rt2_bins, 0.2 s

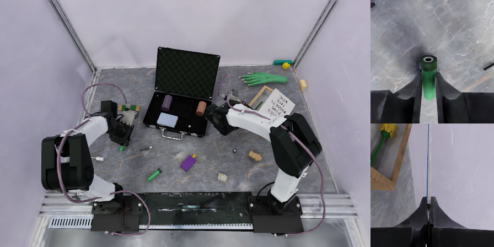R 307 -270 176, 56 -80 -20, -8 -30 95, 4. L 269 316 20, 25 -15 -96, -45 -89 2, 16. Camera -112 15 859, 49 3 -87, 1 -100 -3

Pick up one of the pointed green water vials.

0 122 121 128 148 106 124 255 129 128 130 128 127 128 255
